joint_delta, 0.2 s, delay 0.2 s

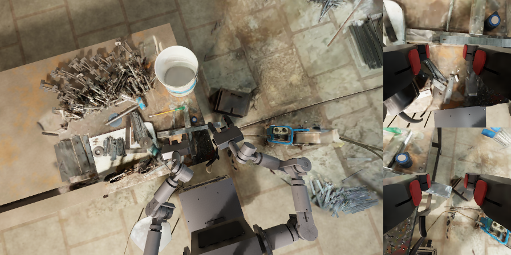R joints -16 74 20 -76 41 79 45, 687 -239 38, 60 -1 -80, 12 -99 11, 106. L joints -153 -112 146 -45 -25 85 -51, 655 105 41, 36 -4 -93, -12 -99 0, 106. Camera 576 4 1420, 9 -3 -100, -30 -96 0

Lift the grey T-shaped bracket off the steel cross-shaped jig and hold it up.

R495499498499496496504500
